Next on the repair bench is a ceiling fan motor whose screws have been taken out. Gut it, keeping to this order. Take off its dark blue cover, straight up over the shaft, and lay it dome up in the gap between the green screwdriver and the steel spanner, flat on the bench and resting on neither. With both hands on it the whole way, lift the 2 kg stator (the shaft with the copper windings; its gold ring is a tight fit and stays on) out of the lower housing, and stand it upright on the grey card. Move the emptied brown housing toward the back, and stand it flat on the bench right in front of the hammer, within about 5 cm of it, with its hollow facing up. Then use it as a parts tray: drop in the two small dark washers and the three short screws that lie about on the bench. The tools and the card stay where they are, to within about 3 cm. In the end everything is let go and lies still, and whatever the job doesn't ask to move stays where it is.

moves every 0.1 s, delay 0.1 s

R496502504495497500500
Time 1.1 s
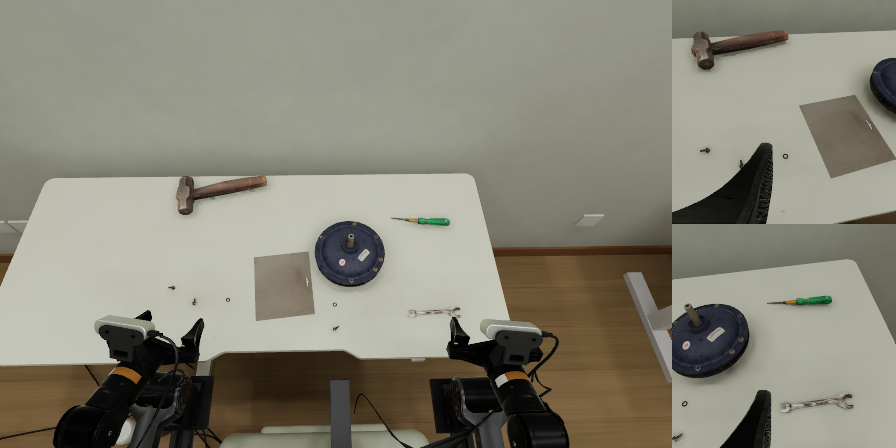C560 R572685301496551586599510498100 L428686302520549585598490483100

R492504508490493501500
R485508516482489500500
R480509521477487500500
R475511528473487497493
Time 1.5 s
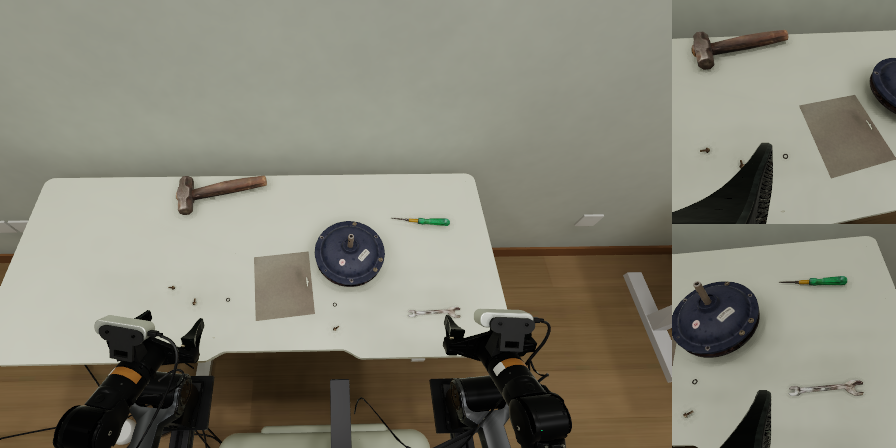C560 R567688306486569571599512508098 L428686302520549585598490483100

R471512532471488495493
R467514539472490493492
R463515543474493492495
R460518549478496491493
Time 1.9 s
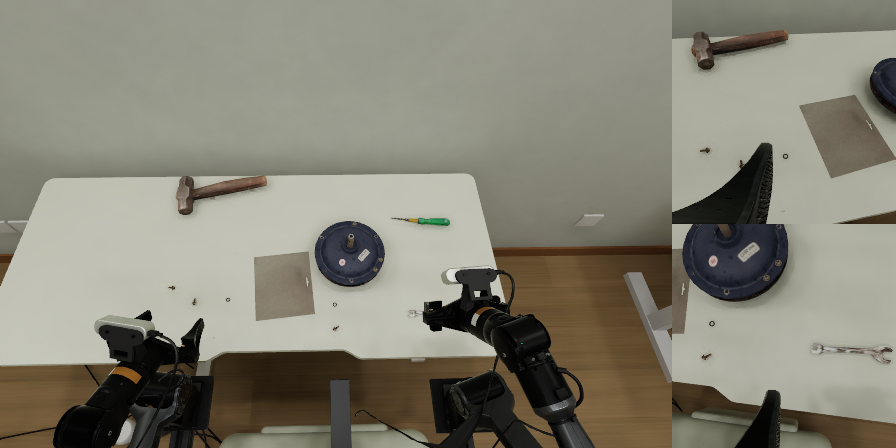C560 R556694318485590541598510516088 L428686302520549585598490483100

R457519554482498490494
R454521557487500491492
R453522558490502492494
R453522558494504494492
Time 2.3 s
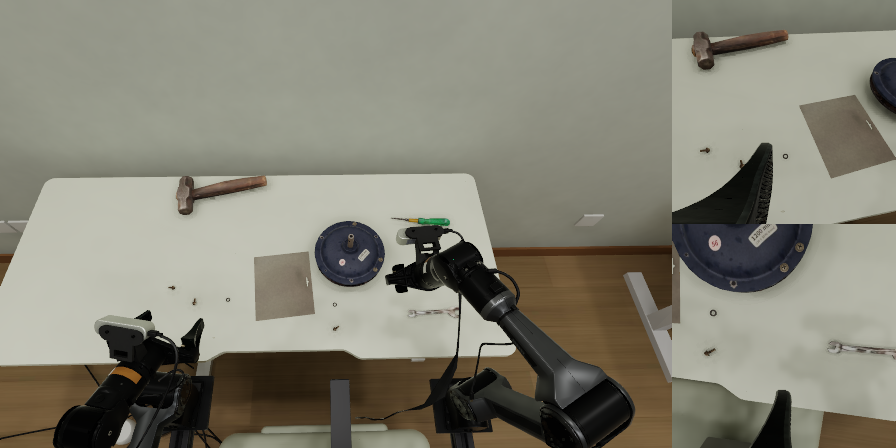C560 R543701334493597524599503515079 L428686302520549585598490483100

R453522559497505495494
R452522559501506497492
R452523559503506498494
R455521555505506499493
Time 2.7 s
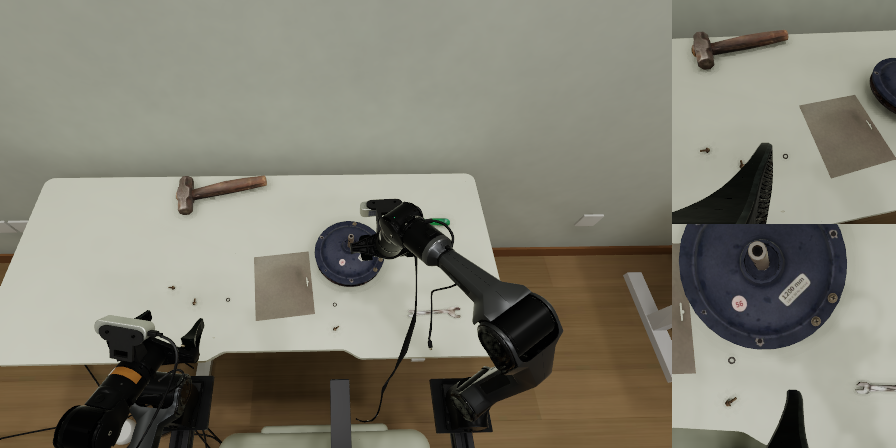C560 R528709353499598521600499509068 L428686302520549585598490483100

R459519551505506500500
R468515540505505501500
R475511532505504501500
R485506519504502500500
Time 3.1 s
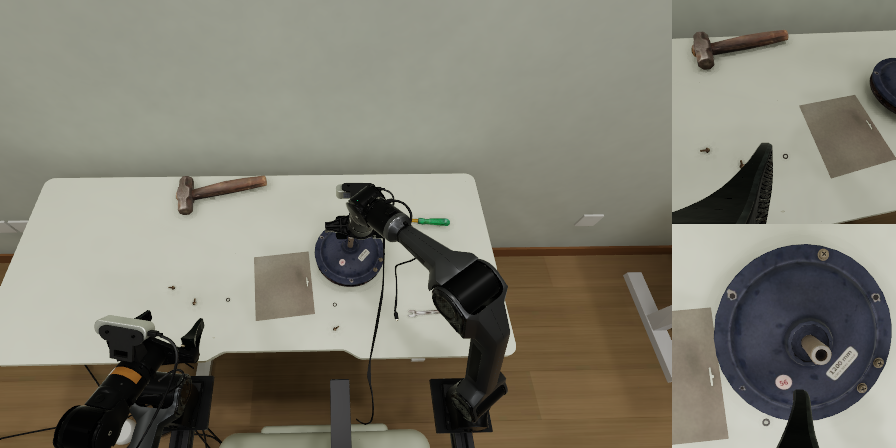C560 R517716367500597524600499503064 L428686302520549585598490483100

R492502511
R497499505
R498498504
R498498504
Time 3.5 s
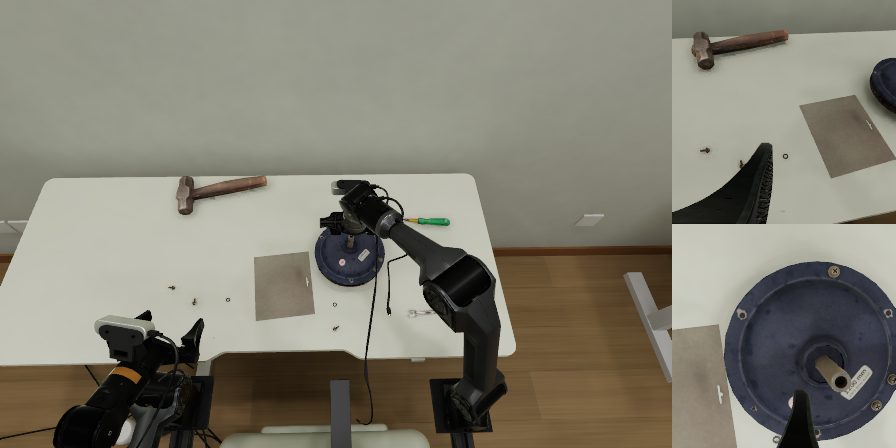C560 R515717369501597526600499502064 L428686302520549585598490483100

R498499504
R499499503
hold
hold
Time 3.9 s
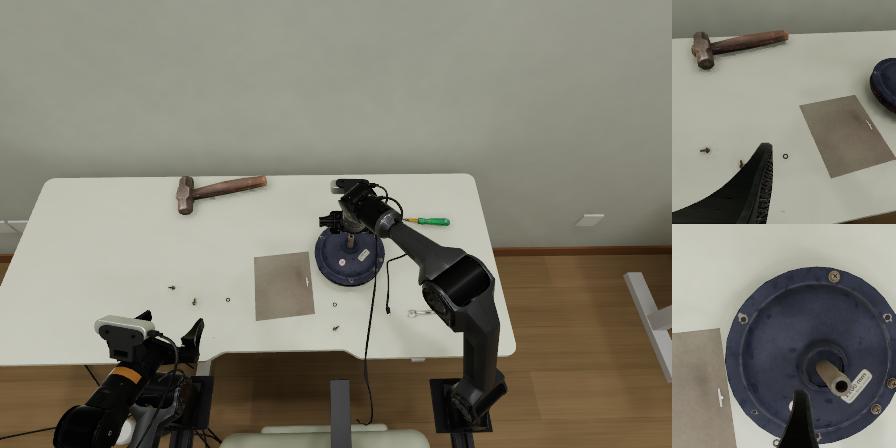C560 R515716369501596527600499502064 L428686302520549585598490483100

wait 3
R499509499501500501500
R499518497502500502500
R500534496
R501545495
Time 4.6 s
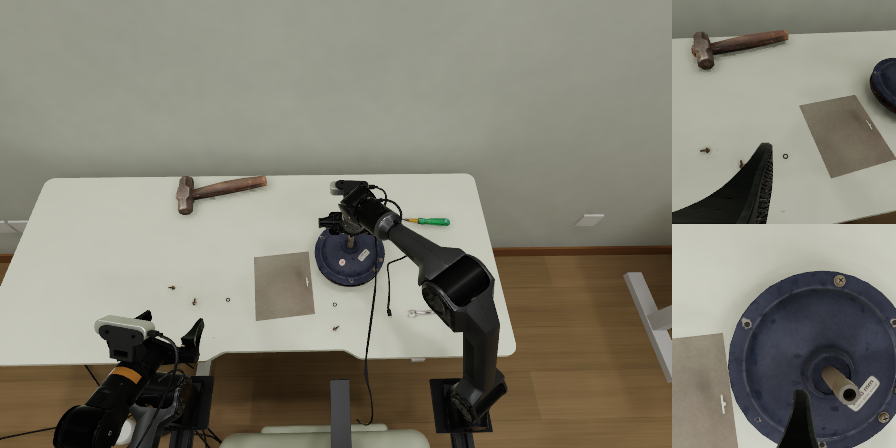C560 R514723370499596529600501502064 L428686302520549585598490483100

R501546497
R502545497
R502535497
R502526498
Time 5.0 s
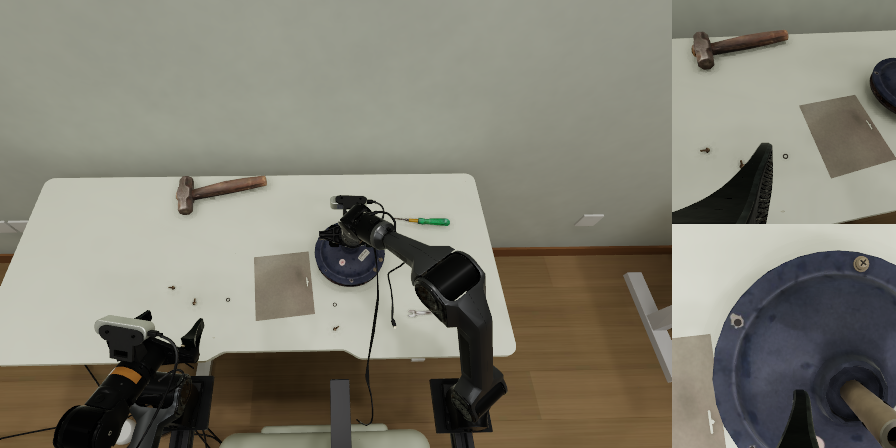C560 R514736369499596529600501502064 L428686302520549585598490483100

R502515498
R503507498
R503504497500500500460
R503503497499500500460
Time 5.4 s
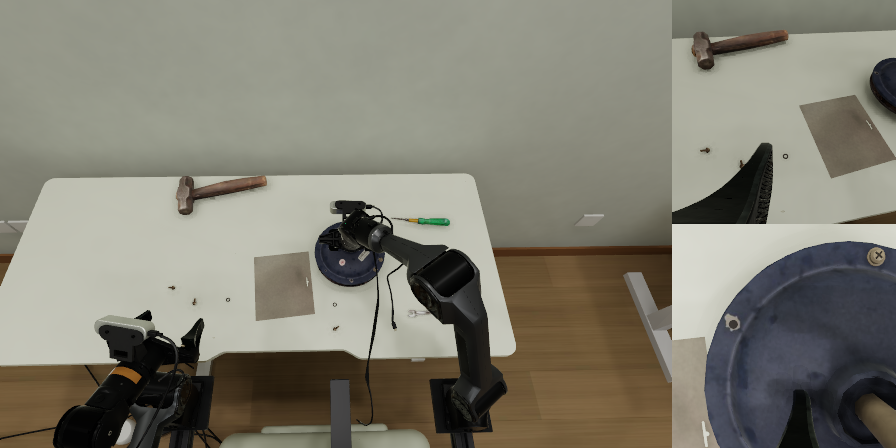C560 R514738369498595530600501502050 L428686302520549585598490483100

R504503496499501500460
R503503496499501500460
R502503497499501500460
R503503497499500499460
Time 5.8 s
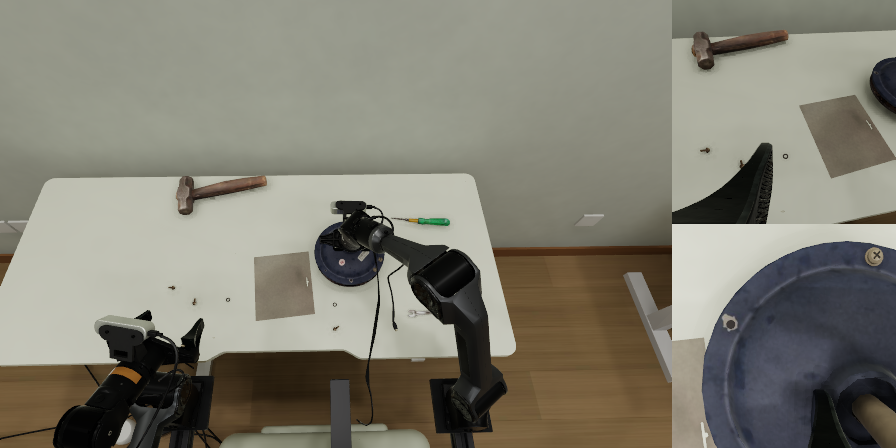C560 R514738369498595531600501502045 L428686302520549585598490483100

R502502497
R502502497
R502502497
R502502497
R502502497
R502502498
R502502498
R501501498
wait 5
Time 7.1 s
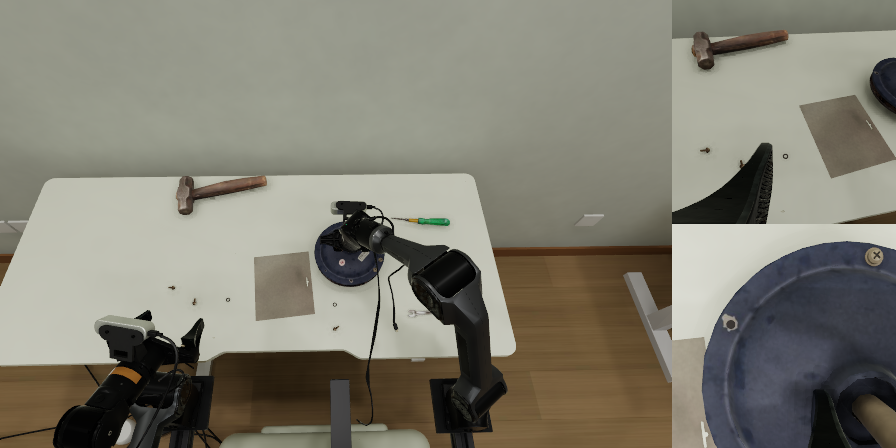C560 R514738369498595530600501502045 L428686302520549585598490483100

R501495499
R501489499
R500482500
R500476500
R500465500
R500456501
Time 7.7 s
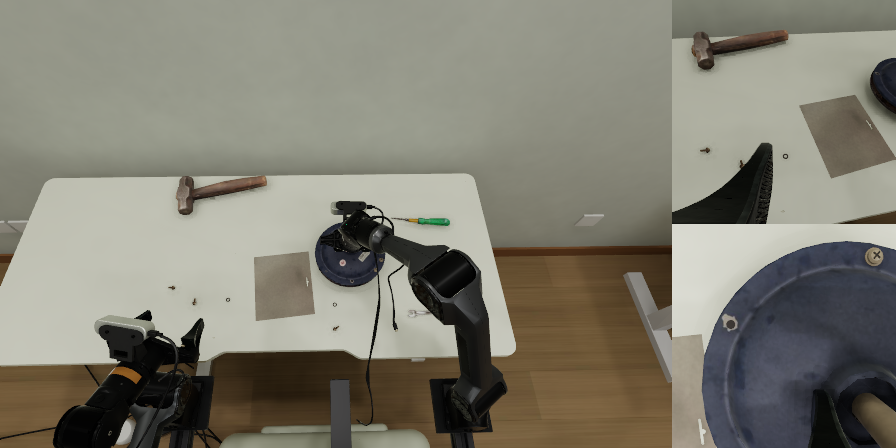C560 R515737369499596529600500502045 L428686302520549585598490483100

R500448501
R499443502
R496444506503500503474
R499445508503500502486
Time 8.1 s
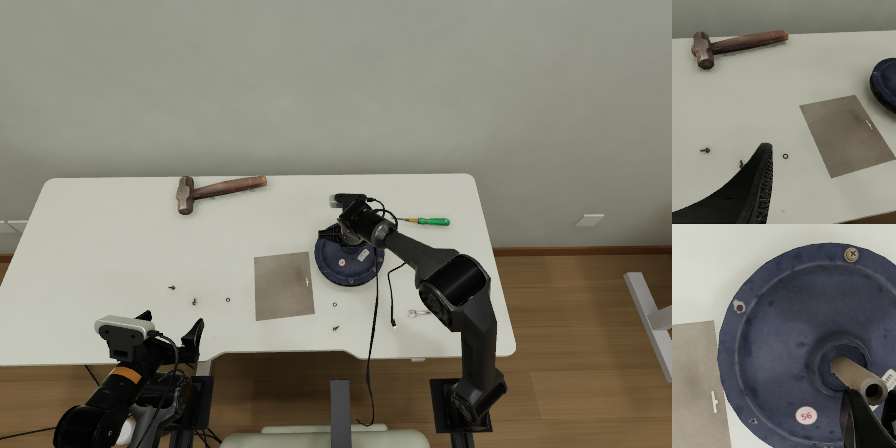C560 R515722366502597526600498502002 L428686302520549585598490483100

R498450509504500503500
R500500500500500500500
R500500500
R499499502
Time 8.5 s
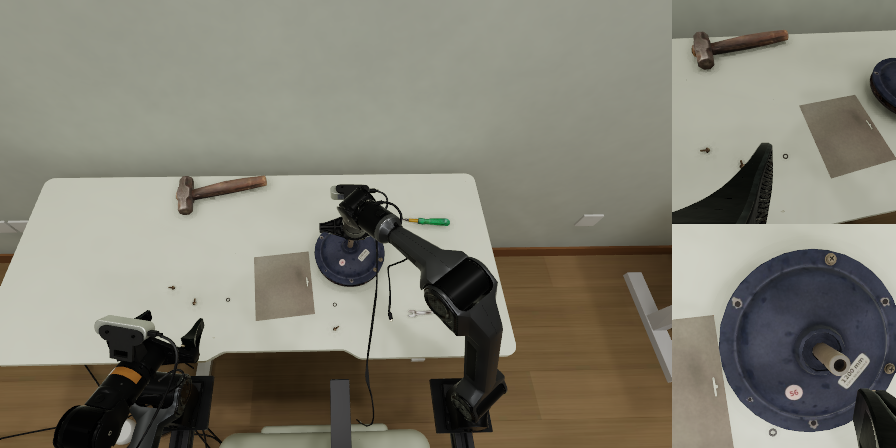C560 R516720364504597523600495502000 L428686302520549585598490483100

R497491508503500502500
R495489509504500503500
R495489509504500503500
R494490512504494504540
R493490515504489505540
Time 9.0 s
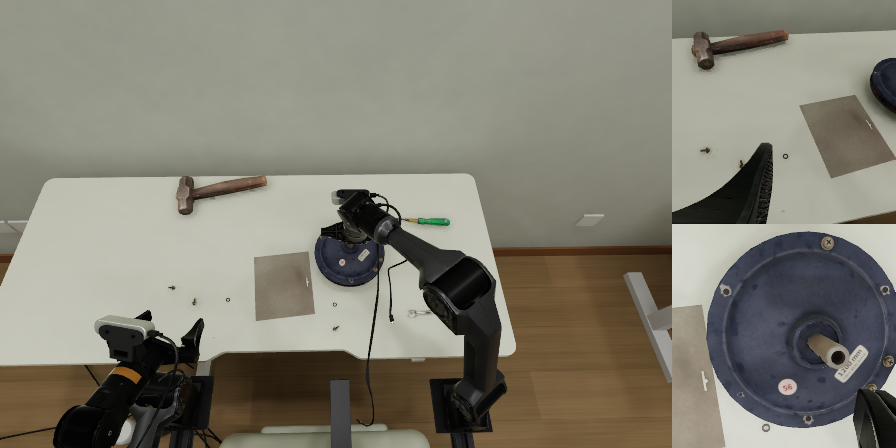C560 R516720364504597522600494505021 L428686302520549585598490483100

R490493517505479507540
R489494521505474508528
R490506520505474508515
R491518518505477507505
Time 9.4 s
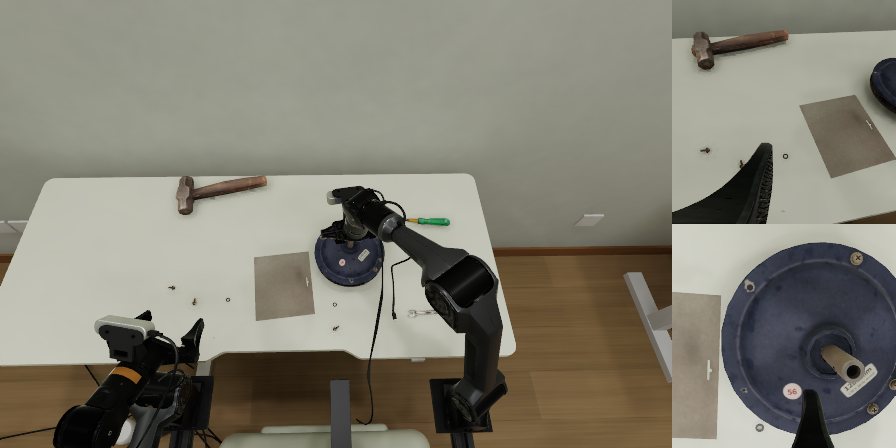C560 R514721367494597523596500527059 L428686302520549585598490483100

R493532514504486505500
R495540511503493504500
R496533509503498503500
R497523510504500503500
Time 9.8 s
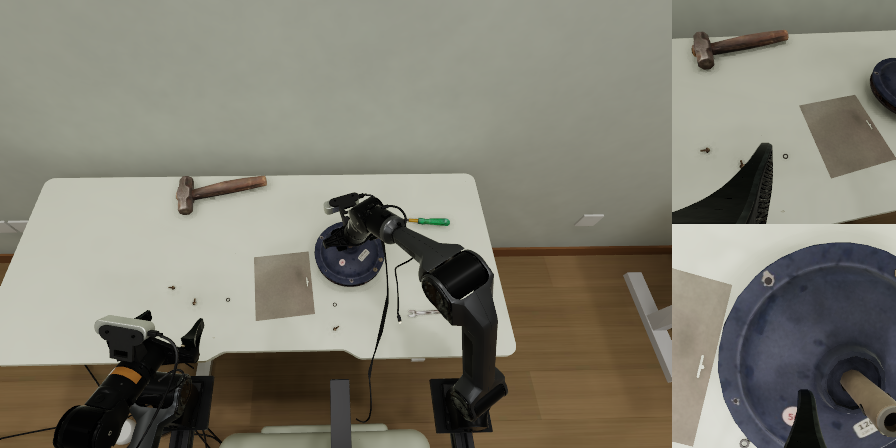C560 R514734368489597521592502539060 L428686302520549585598490483100

R496509510504500503500
R496500511504500503500
R497495510504501503460
R497495510504501503460
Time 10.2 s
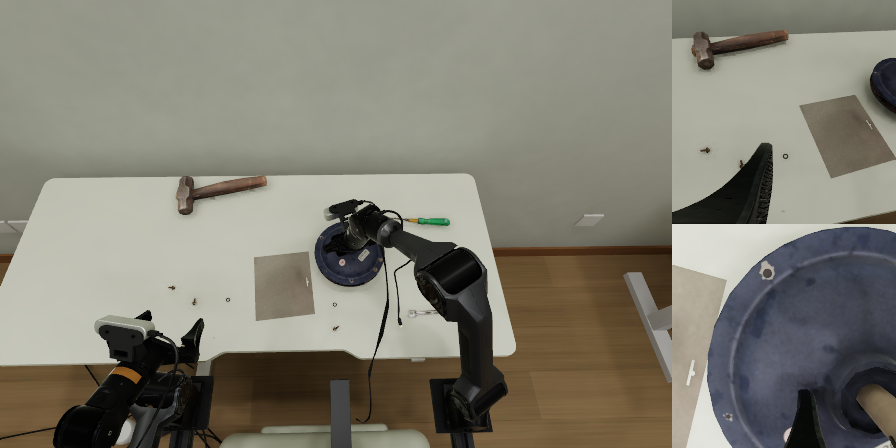C560 R514738368489597522592502539044 L428686302520549585598490483100

R497495510504501503460
R496495509503500503460
R496495508503500503460
R495495507503500503460
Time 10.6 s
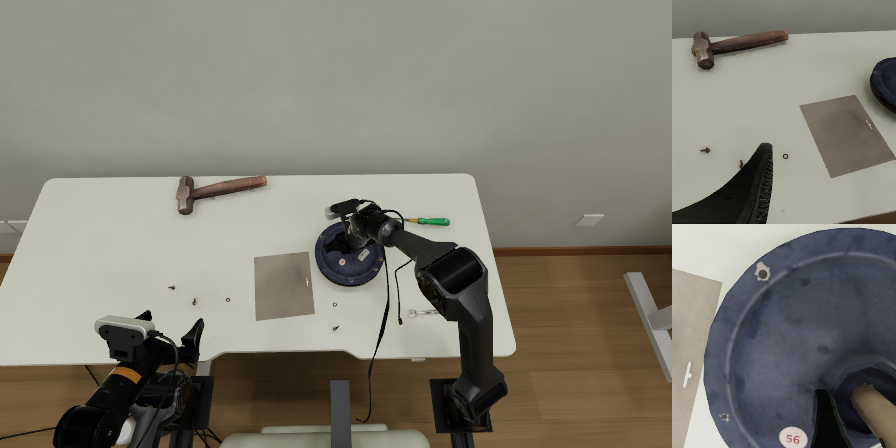C560 R514738368489597522592502539043 L428686302520549585598490483100

R495496507503500502490
R496496507503500502490
R496496506503500502490
R496496506503500502490
R497496506503500502490
R497496505502500502490
R497497505
R497497505
R497497505
R497497505
R497497505
R497497505
R497497505
R497497505
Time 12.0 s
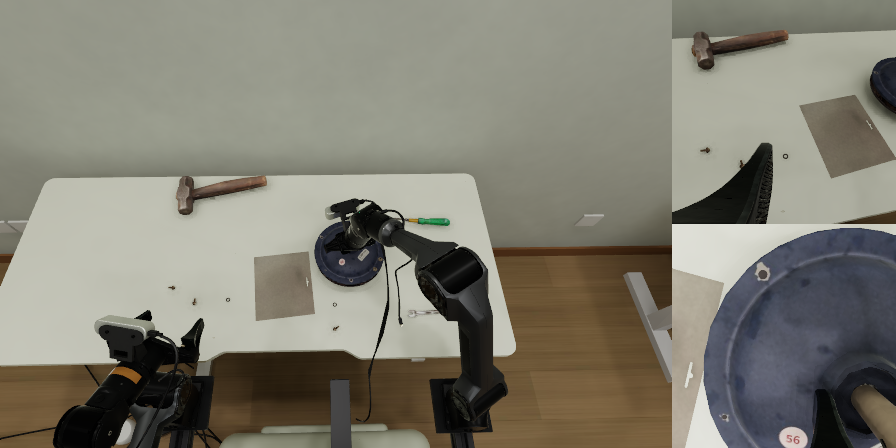C560 R514738368488597522592503539043 L428686302520549585598490483100

R497497505
R497497505
R497493505
R497490505
R497487505
R497484505
R497484505
R497485505
R497485505
R497485505503500501490
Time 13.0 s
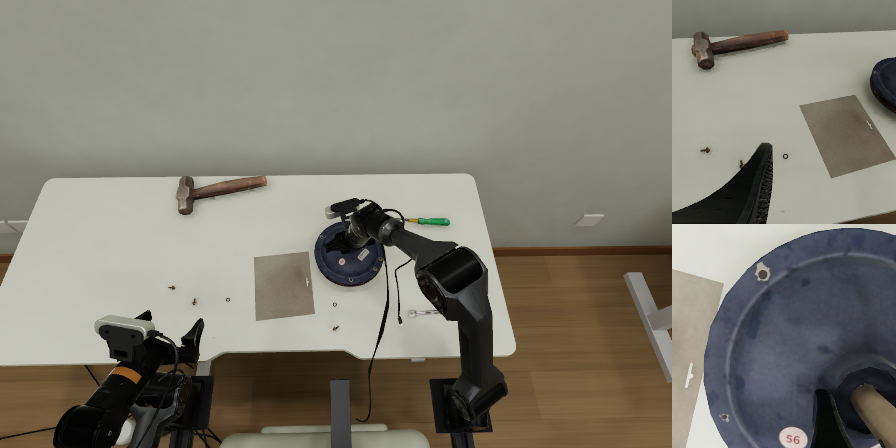C560 R514738369488597521592503538043 L428686302520549585598490483100

R497485505503500501490
R497485505
R497486504
R497487504
R498489504
R498491503
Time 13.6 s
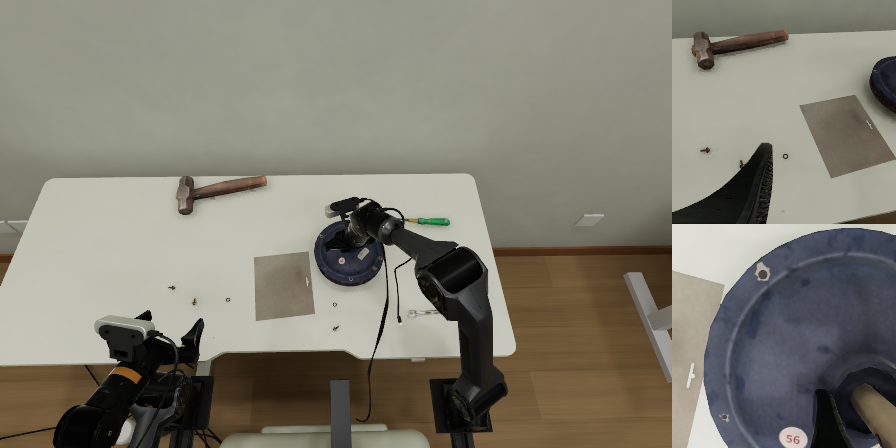C560 R514736369488597522592503538043 L428686302520549585598490483100

R499493503
R499496502
R499498502
R500500501
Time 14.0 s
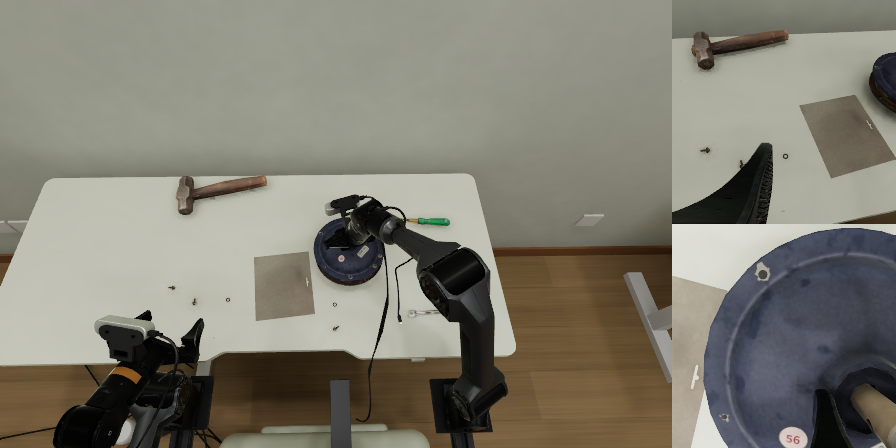C560 R514734369488597523592503538043 L428686302520549585598490483100

R500500501
R500492500
R501484499
R501477499
R501473499
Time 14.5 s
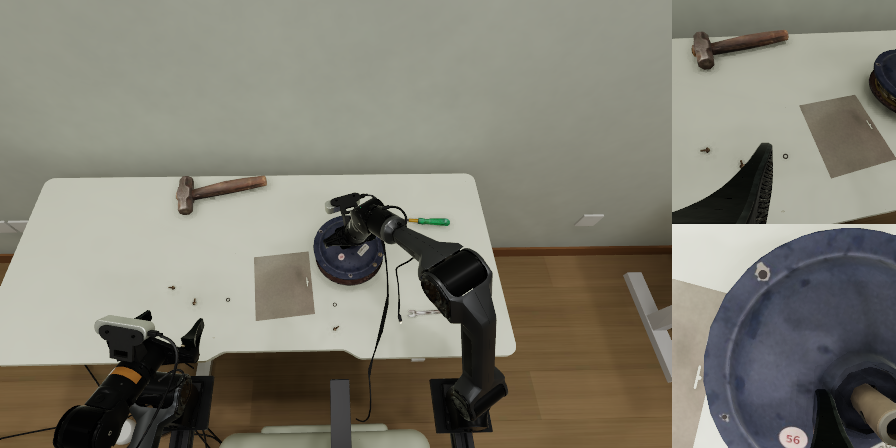C560 R514730370487596525592503538043 L428686302520549585598490483100

R502475497
R503478494497499498490
R505477492495499497490
R506476489494500497490
